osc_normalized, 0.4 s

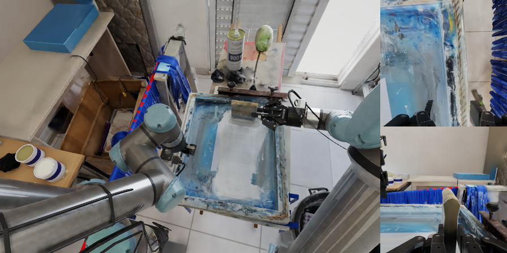R 564 -35 96, 11 98 -18, 99 -10 7, 21. L 351 222 65, 14 3 -99, 1 100 3, 57. Camera 58 16 775, 49 24 -84, 25 -96 -13

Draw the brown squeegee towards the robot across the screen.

[0.001, -0.004, -0.018, 0.008, -0.185, 0.042, 1.00, -0.029, 0.037, -0.041, -0.023, 0.045, 0.067, -0.29]
